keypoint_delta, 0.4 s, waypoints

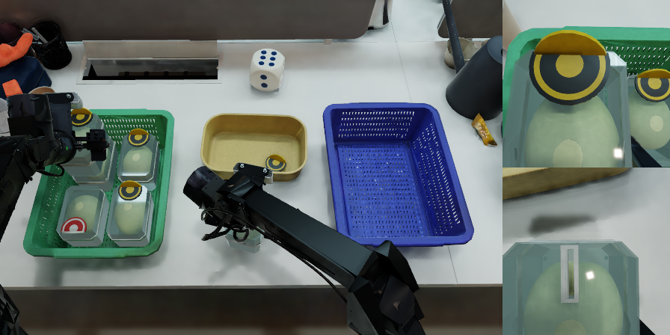R -8 801 353, 14 93 35, 96 -4 -27, 78. L -355 720 484, 0 79 61, 100 -1 1, 78. Camera 872, 0 86 51, 100 0 0

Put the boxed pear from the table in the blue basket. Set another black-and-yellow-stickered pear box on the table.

R500492499513496501484500509 L500493501485496505515495505
